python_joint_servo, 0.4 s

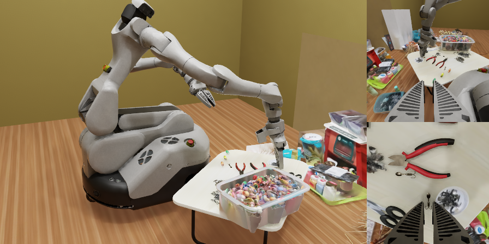R joints -7 -55 -51 -58 -75 58 36, 528 -475 17, 18 -8 -98, 37 93 -1, 20. L joints 51 52 20 -131 -27 37 -43, 380 -36 223, 18 -83 -53, -98 -21 0, 21. Base. Head -54 47. Camera -668 -1881 895, 40 85 -34, 90 -43 0
right.servo_j([-0.117, -0.956, -0.896, -1.016, -1.302, 1.012, 0.627])
right.gripper.move(0.020)
left.servo_j([0.882, 0.913, 0.346, -2.295, -0.470, 0.640, -0.755])
left.gripper.move(0.021)
base.move(0.000, 0.000, 0.000)
head.move(-0.949, 0.824)

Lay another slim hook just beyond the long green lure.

right.servo_j([-0.116, -0.956, -0.898, -1.011, -1.310, 1.010, 0.606])
right.gripper.move(0.000)
left.gripper.move(0.022)
head.move(-0.949, 0.821)
